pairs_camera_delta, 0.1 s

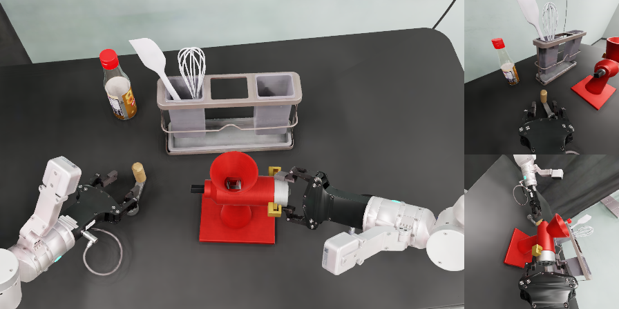R 83 60 806, -86 -20 47, 2 -93 -36, 46. L -191 55 876, 52 -48 71, 83 48 -28, 44. Camera 841, 0 -49 -87

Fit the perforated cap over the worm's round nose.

R: position x=+0 y=-1 z=-1 rotation rx=-5.0 ry=+0.0 rz=+0.0 grip=-46 | L: position x=+0 y=+0 z=+0 grip=+1
